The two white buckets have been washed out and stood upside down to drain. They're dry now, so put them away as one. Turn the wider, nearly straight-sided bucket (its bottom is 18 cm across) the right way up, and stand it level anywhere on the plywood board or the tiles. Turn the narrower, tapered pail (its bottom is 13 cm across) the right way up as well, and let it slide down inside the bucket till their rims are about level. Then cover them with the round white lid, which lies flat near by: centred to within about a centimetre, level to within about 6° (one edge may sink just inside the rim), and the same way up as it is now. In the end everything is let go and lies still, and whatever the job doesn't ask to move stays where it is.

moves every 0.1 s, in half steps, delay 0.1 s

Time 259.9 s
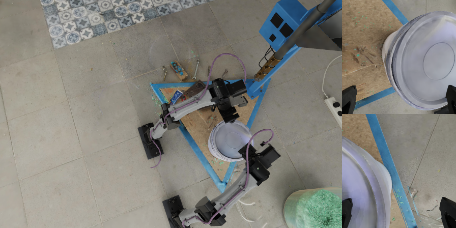C574 R604760271529589534568505427089 L571742316539590481529468410089

R507464495507502490500 L496500498
R507450495509502486500 L496500498
R507436495510502485500 L496500498
R512418488511502481500 L496500500
R516398481513502477500 L496500498
R528390465514502476500 L496500498
R537392447514502476500 L496500498
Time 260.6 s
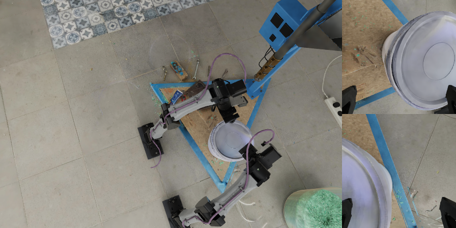C574 R604755271532588536569505427089 L571742316539590481529468410089

R544404432513502477500 L496500498
R546412424511502477500 L496500498
R536418435511498477500 L496500498
R527416449511496477500 L496500498
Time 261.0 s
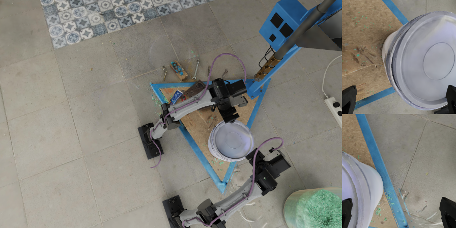C574 R612751262534587537566505425089 L571742316539590481529468410089

R514418467511494477500 L496500498
R505422480510496478500 L496500498
R503424486510496478500 L496500500
R503426486510498478500 L496500498
